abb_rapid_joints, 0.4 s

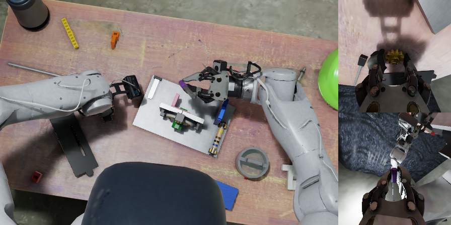R joints -40 -61 31 -56 73 41 64, 430 -20 222, -6 100 -7, -89 -9 -45, 14. L joints 8 -59 35 -81 12 -2 -44, 361 207 14, 0 -1 -100, -87 -49 1, 47. Camera 181 -15 1303, 15 2 -99, 15 -99 0
T_ROB_R: MoveAbsJ [-40.3,-60.8,30.7,-56.4,72.6,41.0,63.9], vmax, fine, tool0;
T_ROB_R: g_MoveTo 14.4;
T_ROB_L: MoveAbsJ [7.7,-58.5,34.7,-81.4,12.4,-2.2,-43.5], vmax, fine, tool0;
T_ROB_L: g_MoveTo 47.3;

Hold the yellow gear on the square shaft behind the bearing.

T_ROB_R: MoveAbsJ [-41.1,-58.4,32.6,-67.4,71.2,39.8,49.3], vmax, fine, tool0;
T_ROB_R: g_MoveTo 0.0;
T_ROB_L: MoveAbsJ [1.2,-53.6,33.8,-90.8,10.8,-0.9,-48.6], vmax, fine, tool0;
T_ROB_L: g_MoveTo 2.6;
